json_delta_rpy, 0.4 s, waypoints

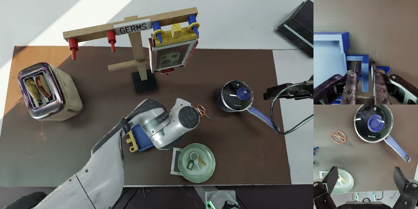R 555 -386 369, 1 -5 -100, -1 -100 5, 88. L 490 -84 24, -1 5 -100, 38 -92 -5, 24. Camera 470 4 763, 15 -2 -99, 0 -100 2

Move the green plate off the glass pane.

{"left": {"position": {"x": -0.2, "y": -1.7, "z": 50.7}, "rotation": {"roll": 0.2, "pitch": 0.0, "yaw": 0.3}}}
